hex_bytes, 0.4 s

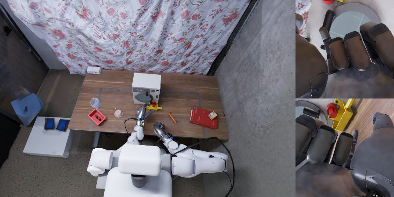R 148 1333 535, 36 23 90, 91 10 -39, 37, tips -65 -138 233, -64 -186 231, -25 -141 141, -5 -144 132, 11 -151 128. L 52 1237 646, 66 54 52, -56 -12 82, 31, tips -71 143 216, -72 186 220, -35 149 126, -21 153 116, -2 162 108. Camera 1383, 2 86 52, 100 -2 0

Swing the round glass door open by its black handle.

8077ED80480880580493E8008008008008008008008008008008008008008008007A19A27EC7B158C66FA25800800800800800800800800800800800800800800800
